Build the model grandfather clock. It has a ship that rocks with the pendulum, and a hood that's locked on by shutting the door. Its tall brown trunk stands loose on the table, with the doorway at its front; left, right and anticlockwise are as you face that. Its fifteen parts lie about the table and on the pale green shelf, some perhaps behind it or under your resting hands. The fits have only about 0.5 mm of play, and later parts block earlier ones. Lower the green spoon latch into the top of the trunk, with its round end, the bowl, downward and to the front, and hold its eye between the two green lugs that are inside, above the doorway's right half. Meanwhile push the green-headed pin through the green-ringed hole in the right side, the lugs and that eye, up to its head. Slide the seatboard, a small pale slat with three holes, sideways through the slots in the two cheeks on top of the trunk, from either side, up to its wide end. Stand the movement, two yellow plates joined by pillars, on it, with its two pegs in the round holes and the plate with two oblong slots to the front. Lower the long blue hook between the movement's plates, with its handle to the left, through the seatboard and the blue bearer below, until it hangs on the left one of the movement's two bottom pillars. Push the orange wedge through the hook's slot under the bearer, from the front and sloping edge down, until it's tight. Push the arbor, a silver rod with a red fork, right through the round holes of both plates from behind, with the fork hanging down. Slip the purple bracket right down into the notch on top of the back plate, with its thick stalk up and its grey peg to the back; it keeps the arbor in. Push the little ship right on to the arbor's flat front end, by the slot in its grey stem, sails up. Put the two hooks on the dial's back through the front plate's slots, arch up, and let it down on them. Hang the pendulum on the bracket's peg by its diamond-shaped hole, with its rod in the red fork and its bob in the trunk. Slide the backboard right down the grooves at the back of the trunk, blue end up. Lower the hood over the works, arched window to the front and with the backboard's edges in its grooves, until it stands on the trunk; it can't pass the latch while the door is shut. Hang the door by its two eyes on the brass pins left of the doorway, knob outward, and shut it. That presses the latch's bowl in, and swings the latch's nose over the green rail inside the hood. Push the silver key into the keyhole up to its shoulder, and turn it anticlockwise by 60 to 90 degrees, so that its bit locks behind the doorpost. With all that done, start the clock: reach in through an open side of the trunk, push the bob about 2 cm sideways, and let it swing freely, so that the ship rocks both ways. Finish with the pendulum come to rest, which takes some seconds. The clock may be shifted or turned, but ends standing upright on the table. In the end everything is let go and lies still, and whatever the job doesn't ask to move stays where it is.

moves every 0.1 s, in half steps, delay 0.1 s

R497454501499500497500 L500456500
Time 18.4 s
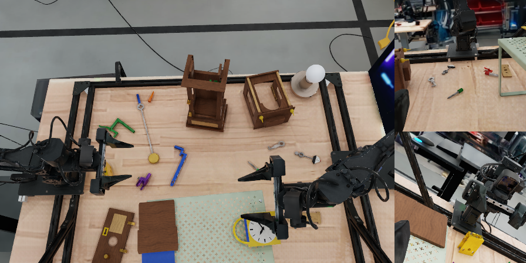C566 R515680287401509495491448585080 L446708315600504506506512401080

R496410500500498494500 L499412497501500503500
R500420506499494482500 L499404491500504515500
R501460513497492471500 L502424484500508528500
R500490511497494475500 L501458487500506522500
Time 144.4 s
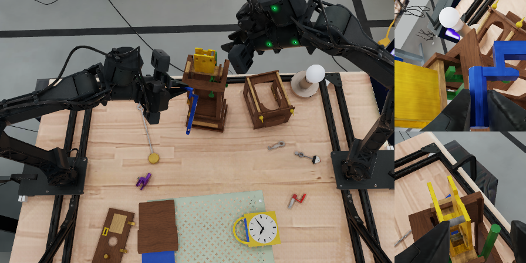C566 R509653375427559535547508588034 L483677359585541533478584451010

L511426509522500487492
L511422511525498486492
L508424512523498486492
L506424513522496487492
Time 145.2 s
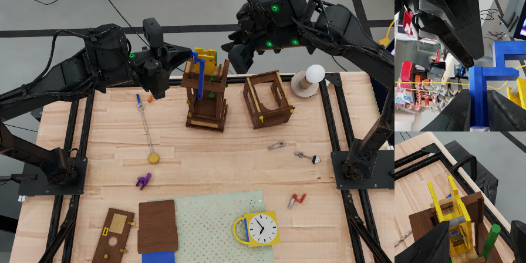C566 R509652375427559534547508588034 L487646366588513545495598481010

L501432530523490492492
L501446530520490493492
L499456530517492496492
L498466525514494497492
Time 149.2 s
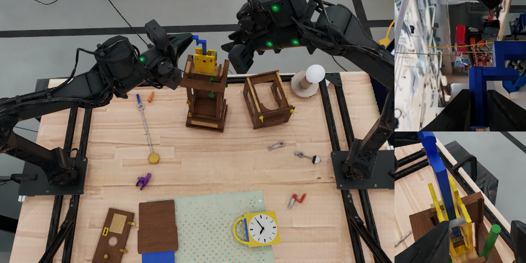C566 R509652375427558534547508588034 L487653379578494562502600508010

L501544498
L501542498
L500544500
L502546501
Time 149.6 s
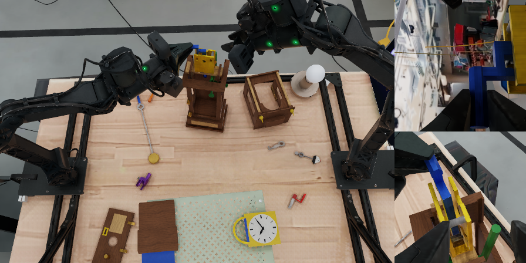C566 R509652375427558534547508588034 L487661379578493562502600508010

L502544501
L500526500
L500522500
L500524500
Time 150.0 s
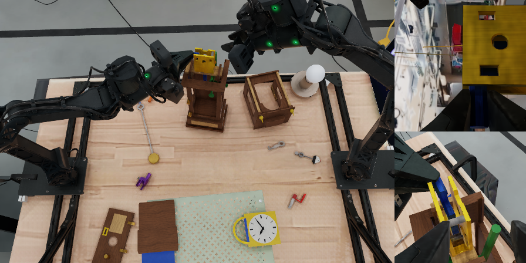C566 R509652375427558534547508588034 L487667379578493562502600508010

L501524498
L501518498
L502516501
L502520501
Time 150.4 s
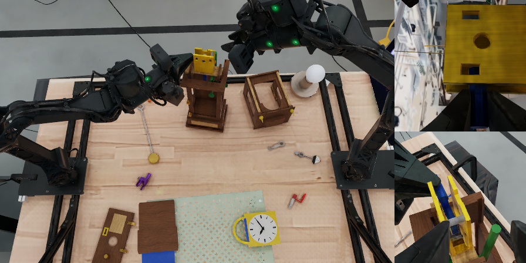C566 R509652375427558534547508588034 L486670379577492563503600509010

L503518499
L503520499
L503524499
L503526499
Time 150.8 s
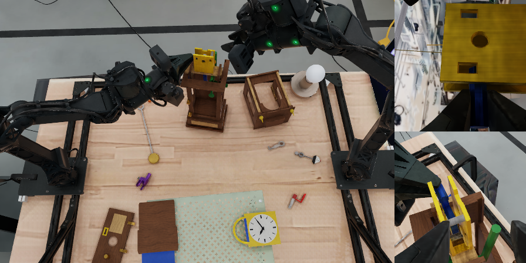C566 R509652375427558534547508588034 L486670379577490563505599509010

L503526499498500506492
L503522499498500506492
L504520500498500506492
L504520500498500506492
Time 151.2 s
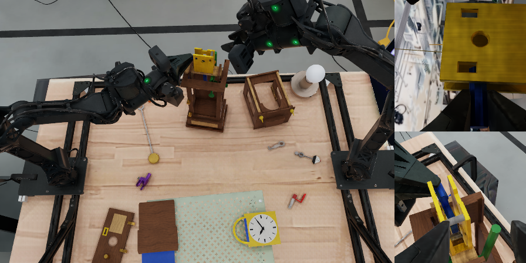C566 R509652375427558534547508588034 L486670379577489563506599510010

L503520499498500506492
L503520499498500506492
L503522499498500506492
L504522500498500506492
L505520498498502506492
L503520499498500506492
L503520499498500506492
L504522500498500506492
L504520500498500506492
L503520499498500506492
L503520499498502506492
L504522500498502506492
L504520500498500506492
L503520497498500506492
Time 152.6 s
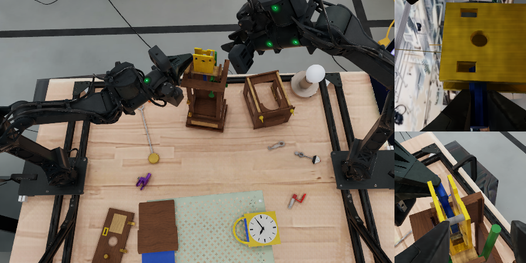C566 R509652375427558534547508588034 L486670379577489563506599510010

L503512499498500506492
L502508501497500507492
L502502501498500506492
L501496498
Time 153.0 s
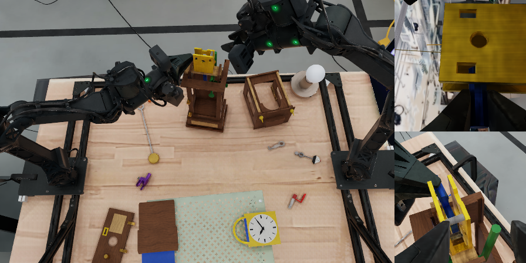C566 R509652375427558534547508588034 L486670379577491563504600509010

hold
L500504500
L500504500
L500504500
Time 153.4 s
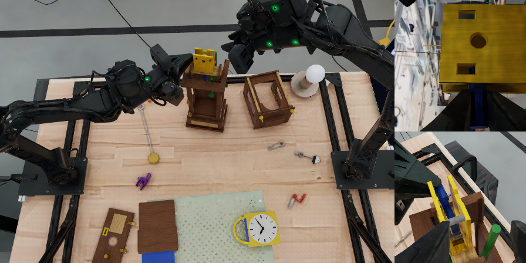C566 R509652375427558534547508588034 L486670379578493563502600508010

L500504500
L500504500
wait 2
L502500501499504502492
L504496502499510502492
L503492503499512502492
L503492503499512502492
L501492503500506500492
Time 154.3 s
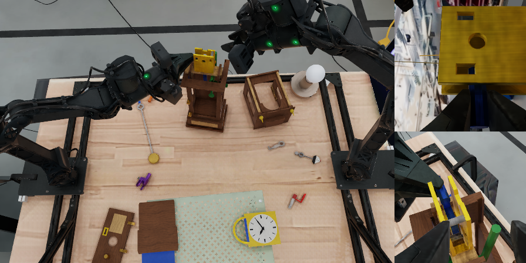C566 R509652375427558534547508588034 L487670380582496557500600507010

L500492500
L498496499
L498494499
L500494500
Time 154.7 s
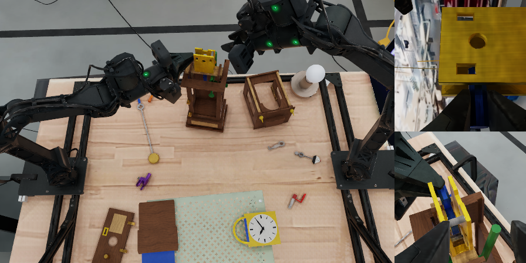C566 R509652375427558534547508588034 L487670380583496556500600507010

L500496500
L500496500
hold
hold
hold
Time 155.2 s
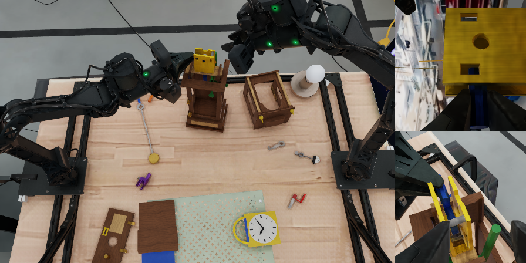C566 R509652375427558534547508588034 L487670380583495556501600507010

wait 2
L499500502
L500500500
L503502499
L501504498
L498506499
L497506501
L499506502
